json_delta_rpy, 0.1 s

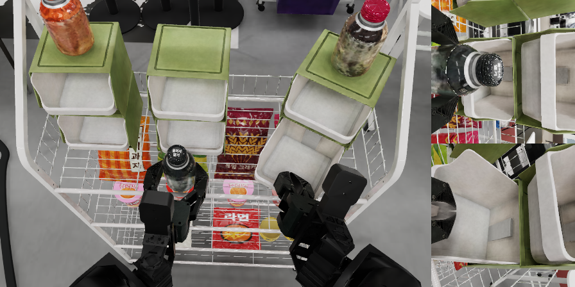R 526 -130 64, 78 5 -62, -17 -94 -29, 5. L 550 93 59, 95 -7 -32, -7 -100 0, 60. Camera 234 7 775, 45 2 -89, 4 -100 0

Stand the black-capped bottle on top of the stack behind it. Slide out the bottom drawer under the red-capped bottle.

{"right": {"position": {"x": -6.4, "y": 3.4, "z": 2.4}, "grip": 0.04}, "left": {"position": {"x": -1.2, "y": -0.2, "z": 13.3}, "rotation": {"roll": 0.0, "pitch": -0.2, "yaw": 0.0}, "grip": 0.47}}
